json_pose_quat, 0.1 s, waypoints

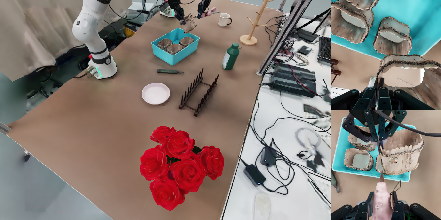R 478 -27 306, -24 2 -97, 10 100 0, 33. L 364 -26 231, 58 2 -81, -15 98 -8, 4. Camera 826 -1098 776, -30 50 -81, 87 49 -2
{"right": {"position": [0.478, -0.027, 0.306], "rotation": [0.119, -0.049, -0.992, -0.006], "gripper": 0.033}, "left": {"position": [0.364, -0.026, 0.231], "rotation": [0.304, -0.086, 0.949, -0.017], "gripper": 0.004}}

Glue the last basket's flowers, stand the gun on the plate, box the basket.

{"right": {"position": [0.468, -0.014, 0.306], "rotation": [0.122, -0.011, -0.993, 0.000], "gripper": 0.000}, "left": {"position": [0.350, -0.051, 0.236], "rotation": [0.329, -0.048, 0.943, -0.007], "gripper": 0.000}}
